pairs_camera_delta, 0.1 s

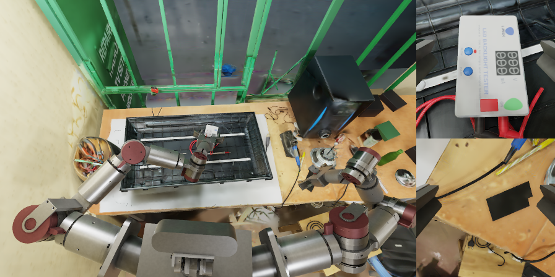R 459 177 1056, 2 16 99, 80 -59 8, 82. L 11 -30 1231, 13 -31 94, 97 24 -6, 83. Camera 1171, 2 -46 -89

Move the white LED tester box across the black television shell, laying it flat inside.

R: position x=+0 y=+0 z=+0 | L: position x=+0 y=+4 z=+10 rotation rx=+0.5 ry=-0.3 rz=+0.1
